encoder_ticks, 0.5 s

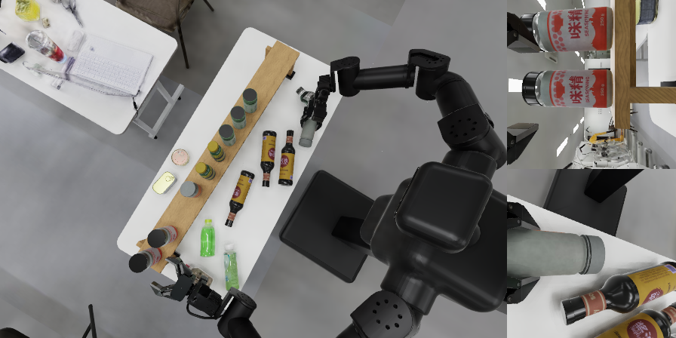R joints -29 -56 57 -81 -2 -9 64, 356 -261 24, -15 49 -86, 96 28 -1, 53. L joints -48 72 -98 -74 -90 51 -4, 559 525 234, 100 1 0, -1 100 0, 86. Camera 397 176 1124, 7 -12 -99, -86 -51 0
1723,1410,2700,1122,2026,1942,2776,53,1499,2864,937,1210,1026,2624,2002,86

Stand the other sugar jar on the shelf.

1714,1332,2673,989,1976,2015,2806,33,1499,2864,937,1210,1026,2624,2002,86
